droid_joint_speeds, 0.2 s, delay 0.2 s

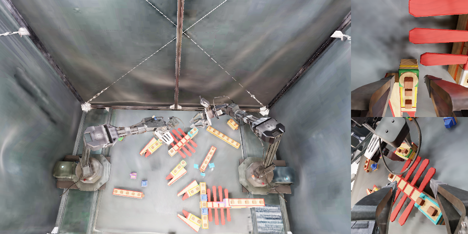R joints -61 19 24 82 67 -86, 268 -93 132, -27 89 -37, 77 -3 -64, 47. L joints 27 24 3 0 65 -19, 191 86 50, -2 3 -100, -71 -70 0, 46. Camera -220 17 1235, 43 -1 -90, 2 -100 2

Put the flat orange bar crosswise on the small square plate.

[0.02, -0.11, 0.03, -0.26, 0.01, 0.19, 0.31, 0.01, 0.02, -0.04, 0.00, 0.02, 0.01, 0.32]
